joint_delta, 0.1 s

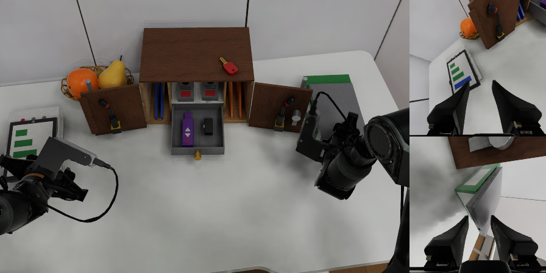R joints 10 113 -30 47 -54 -99, 379 -355 60, 74 -44 -50, 43 -26 86, 45. L joints -5 88 -28 -29 -14 58, 351 281 115, 72 1 -69, -38 -83 -41, 45. Camera -125 36 869, 56 -8 -83, -14 -99 0

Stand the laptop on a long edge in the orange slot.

R500500500500500500501 L439468638375293689499
